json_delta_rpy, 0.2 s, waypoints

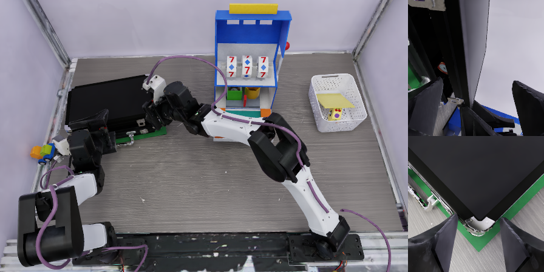R 418 194 99, 50 75 -43, 82 -57 -4, 51. L 363 332 123, 91 18 -37, 37 7 93, 84. Camera -168 15 970, 49 1 -87, -1 -100 -2

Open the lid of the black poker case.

{"right": {"position": {"x": 5.5, "y": 4.8, "z": 20.4}, "rotation": {"roll": 1.1, "pitch": -3.1, "yaw": 0.6}, "grip": 0.51}, "left": {"position": {"x": 0.0, "y": 0.1, "z": -0.3}, "rotation": {"roll": -0.1, "pitch": 0.1, "yaw": -0.1}, "grip": 0.96}}
